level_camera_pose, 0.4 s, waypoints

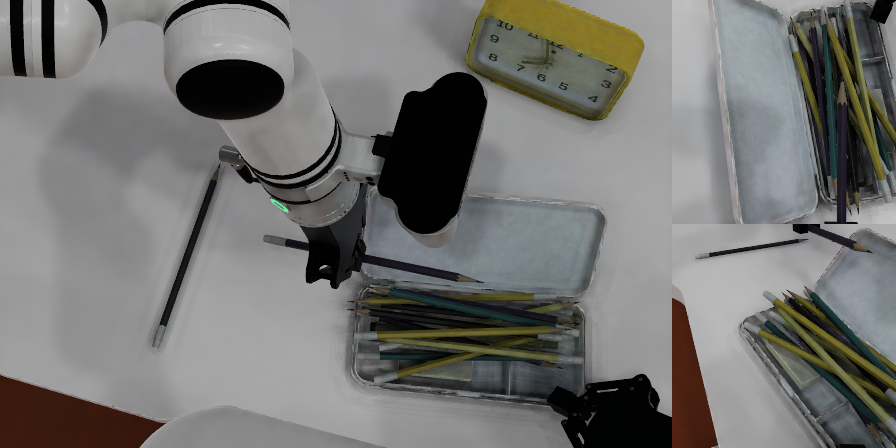R 190 727 95, -59 67 45, 60 0 80, 0. L 12 657 203, 19 98 -5, -27 0 -96, 6. Camera 752, 0 94 33, 100 0 0
R547682274441567545560500580000 L503664301519598495473500404006

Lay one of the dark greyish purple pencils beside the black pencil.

R547682274441567545561500580000 L497665301516599498506497400002
